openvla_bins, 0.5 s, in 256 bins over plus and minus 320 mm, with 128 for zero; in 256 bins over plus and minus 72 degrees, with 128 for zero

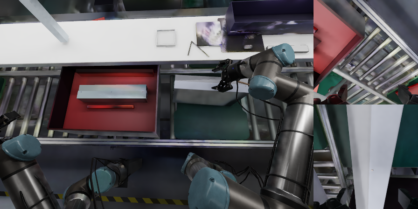R 288 -127 768, -43 12 89, -9 98 -18, 88. L -614 75 622, -27 -13 95, -76 64 -13, 88. Camera 1037, -7 -28 -96

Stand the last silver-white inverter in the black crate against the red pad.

129 131 138 128 128 128 255 128 128 128 128 128 128 255
